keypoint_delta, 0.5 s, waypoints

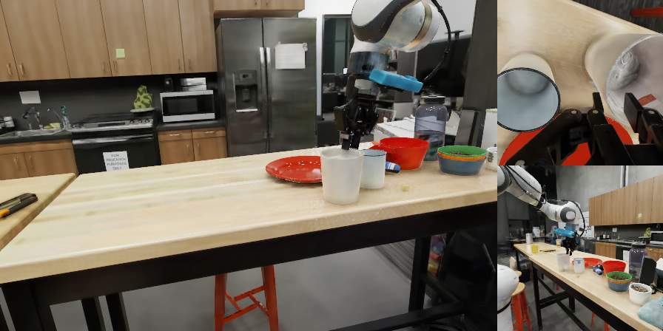R 241 179 744, -20 98 -8, -85 -21 -48, 28. Camera 307, -2 28 96, 100 6 0

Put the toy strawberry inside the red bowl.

R464480551585498499491511558
